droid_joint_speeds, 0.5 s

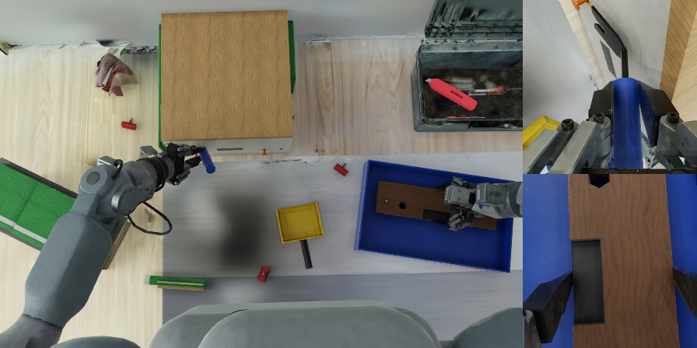R joints -14 26 -87 65 31 20 -25, 276 -409 39, 8 42 -90, 98 -18 0, 80. L joints 72 -51 -12 -97 -143 11 -42, 402 159 157, 39 -52 -76, 82 -17 54, 20. Camera 133 31 1330, 18 -1 -98, -3 -100 0

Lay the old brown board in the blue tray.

[-0.11, 0.06, 0.10, -0.10, -0.02, 0.03, -0.01, 0.61, 0.00, 0.00, 0.00, 0.00, 0.00, 0.00, 0.00, 1.00]
